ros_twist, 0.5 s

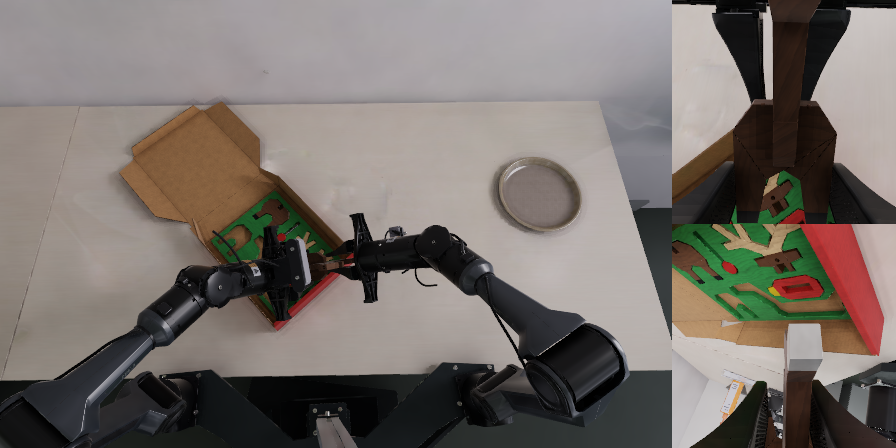R 244 -16 161, 11 75 -65, -94 -14 -32, 22. L 226 44 186, 32 -59 -74, -94 -12 -31, 51. Camera 7 -11 956, 37 -1 -93, -2 -100 0

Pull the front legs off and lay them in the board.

right_twist: {linear: {x: 0.004, y: -0.005, z: -0.006}, angular: {x: 0.32, y: 0.05, z: 0.10}}
right_gripper: {position: 0.022}
left_twist: {linear: {x: 0.001, y: 0.001, z: 0.000}, angular: {x: 0.00, y: 0.00, z: 0.00}}
left_gripper: {position: 0.011}
